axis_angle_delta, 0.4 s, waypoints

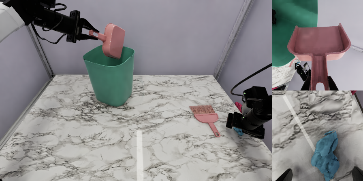R 293 -468 22, 29 -16 -94, -47 -88 1, 85. L 469 155 380, 50 -74 -46, 47 -22 86, 21. Camera -90 -1 568, 77 -1 -64, 0 -100 1

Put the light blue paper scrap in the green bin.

right position: 0.6 -0.5 -0.9; rotation: -0.54 -0.75 -0.38 1.9; gripper: 8.6
left position: 0.4 -0.2 -1.6; rotation: 0.02 0.81 -0.59 2.5; gripper: 0.0
